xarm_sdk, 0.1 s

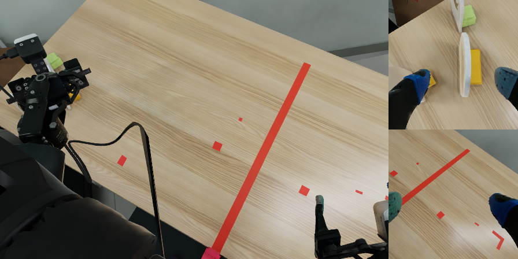R 246 -146 228, 76 48 -43, 60 -77 20, 95. L 226 481 97, 33 64 -69, 85 -52 -8, 71. Camera 44 14 675, 36 20 -91, 48 -88 0
right.set_servo_cartesian([246.2, -145.8, 227.9, 154.4, -61.7, 60.9])
right.set_gripper_position(850)
left.set_servo_cartesian([226.5, 480.5, 97.0, -173.7, -46.0, 54.3])
left.set_gripper_position(642)

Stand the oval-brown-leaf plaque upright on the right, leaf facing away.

left.set_servo_cartesian([228.3, 479.5, 86.0, -174.4, -45.7, 54.6])
left.set_gripper_position(630)
